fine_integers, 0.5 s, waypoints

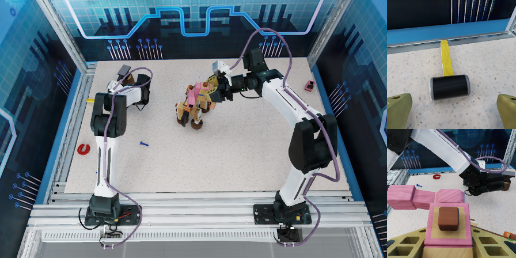R 369 -37 263, 1 95 -30, 100 -3 -7, 31. L 506 387 34, 24 90 -36, 97 -25 3, 81. Camera -165 -2 933, 49 1 -87, -1 -100 -2
36943,-3651,26280,-14785,-13583,-10142,3108,50640,38687,3390,-16833,-13325,-11840,8123

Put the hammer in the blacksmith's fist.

36931,-3648,26273,-14784,-13597,-10145,1737,50642,41049,2414,-16620,-13297,-11635,8206
